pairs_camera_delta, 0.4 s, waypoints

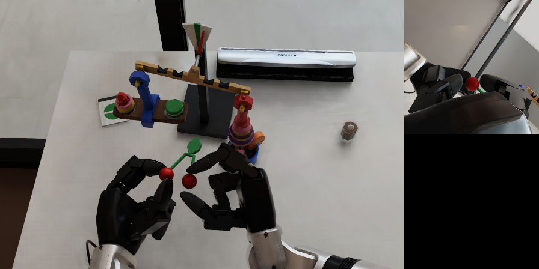R -17 62 603, -97 -19 -14, 20 -97 -9, 24, tips -13 62 125, -13 95 123, -48 37 56. L -49 56 618, 66 -65 -37, -32 -69 64, 18, tips 21 73 121, 24 98 126, 51 42 48. Camera 708, -4 -50 -87

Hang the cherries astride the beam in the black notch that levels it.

R: position x=+1 y=+0 z=+1 grip=-11 thumb thumb_x=+0 thumb_y=+2 thumb_z=-1 index index_x=+1 index_y=-2 index_z=-1 | L: position x=+0 y=+0 z=+0 rotation rx=+0.1 ry=+0.1 rz=+0.0 grip=-7 thumb thumb_x=+0 thumb_y=+0 thumb_z=+0 index index_x=+0 index_y=+1 index_z=+0 middle middle_x=+0 middle_y=+0 middle_z=+0
